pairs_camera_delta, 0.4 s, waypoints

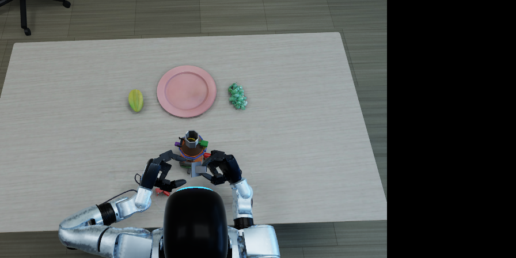R 29 121 879, -78 7 -63, -3 -100 -8, 19, tips -51 69 118, -49 95 126, -62 41 42. L -32 122 868, 98 -1 17, 0 -100 -7, 53, tips 9 55 134, 10 114 131, 45 43 58. Camera 1082, -1 -38 -92

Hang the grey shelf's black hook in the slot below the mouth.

R: position x=+0 y=+0 z=-1 rotation rx=-0.5 ry=-0.1 rz=-0.2 grip=-19 index index_x=+0 index_y=+0 index_z=+0 | L: position x=+28 y=-2 z=+5 rotation rx=+0.1 ry=+0.5 rz=+0.3 grip=+5 thumb thumb_x=+0 thumb_y=+1 thumb_z=+0 index index_x=+0 index_y=-1 index_z=+0 middle middle_x=+0 middle_y=+0 middle_z=+0
